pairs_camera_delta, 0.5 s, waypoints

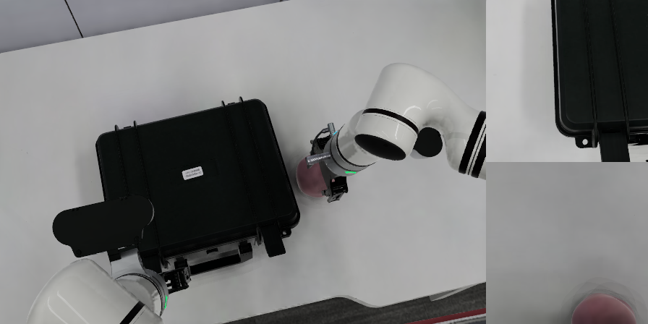R 127 15 822, -6 18 98, 26 95 -16, 61. L -117 161 693, -6 13 99, 97 -24 9, 53. Camera 842, 0 -39 -92

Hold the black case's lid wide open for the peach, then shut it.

R: position x=-2 y=+6 z=+38 rotation rx=-0.2 ry=+0.0 rz=+0.1 grip=+1 | L: position x=-3 y=+3 z=+11 rotation rx=+0.3 ry=+0.1 rz=-0.4 grip=-45
